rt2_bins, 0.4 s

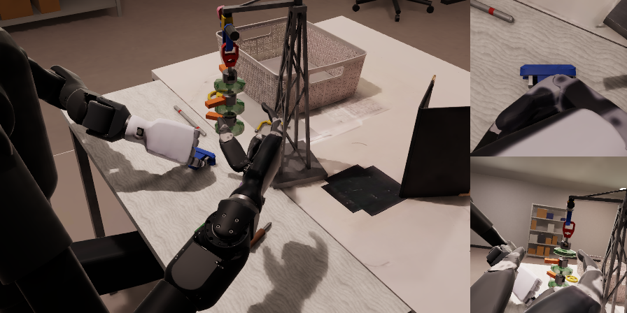R 402 -143 252, 0 94 35, 99 -5 14, 70, tips 6 78 173, 7 165 178, -12 101 122, -23 102 121, -37 101 123. L 398 73 24, 47 25 -85, 48 -88 1, 34, tips 29 106 163, 31 163 168, 30 111 106, 50 114 101, 65 118 97. Camera 47 -779 683, 39 72 -58, 88 -48 -1

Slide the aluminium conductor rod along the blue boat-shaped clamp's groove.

0 128 128 128 128 128 128 42 128 128 128 128 128 128 128 128 128 128 128 128 128 128 128 128 128 127 128 126 125 228 128 131 127 128 123 127 128 128 128 128 128 128 128 128 128
